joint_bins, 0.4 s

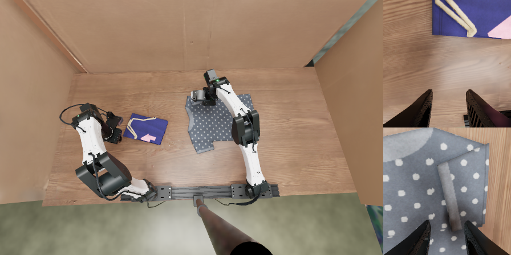R joints 19 145 128 -61 -13 -73, 505 -38 48, 17 26 -95, 98 4 18, 38. L joints 31 99 80 -72 -1 44, 259 416 135, -1 0 -100, -21 -98 1, 39. Camera 29 39 930, 33 0 -94, -2 -100 -1

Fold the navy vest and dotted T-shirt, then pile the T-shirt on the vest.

125 146 159 102 127 99 109 128 128 128 128 128 128 110
